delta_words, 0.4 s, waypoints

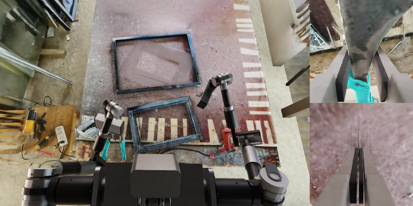R 315 1156 406, 1 100 0, 44 0 90, 1. L -246 1140 182, -12 92 -37, 96 1 -29, 17. Camera 1193, 1 95 32, 100 -1 0

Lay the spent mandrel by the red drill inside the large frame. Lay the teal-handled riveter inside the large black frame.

R left 5 up 16 away 10 tipaway 0 close 1 L up 19 away 15 tipaway 0 close 17
